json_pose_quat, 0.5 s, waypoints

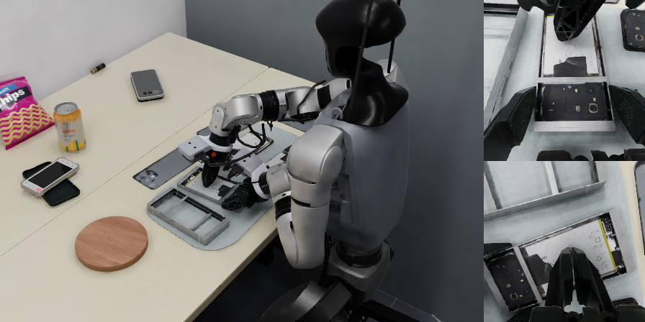R 306 72 22, 9 36 -93, 96 -27 -1, 2. L 235 58 14, 76 6 -65, 8 -100 -1, 81. Camera -410 882 910, 48 -63 -61, -79 -61 0
{"right": {"position": [0.306, 0.072, 0.022], "rotation": [0.120, -0.784, -0.591, -0.147], "gripper": 0.002}, "left": {"position": [0.235, 0.058, 0.014], "rotation": [0.020, -0.908, -0.034, -0.417], "gripper": 0.081}}

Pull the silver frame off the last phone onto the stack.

{"right": {"position": [0.304, 0.069, 0.017], "rotation": [0.120, -0.788, -0.586, -0.146], "gripper": 0.001}, "left": {"position": [0.234, 0.059, 0.013], "rotation": [0.020, -0.909, -0.035, -0.416], "gripper": 0.041}}
